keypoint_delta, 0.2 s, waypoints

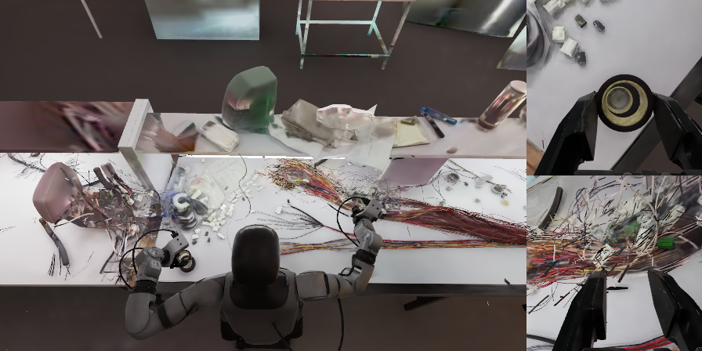R 395 984 505, 22 60 77, 82 31 -48, 36. L -278 996 319, 40 86 31, 63 -1 -78, 48. Camera 1085, 1 83 56, 100 -1 0

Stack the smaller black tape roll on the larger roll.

R506514508543510487533494481 L497500499471501536525499468
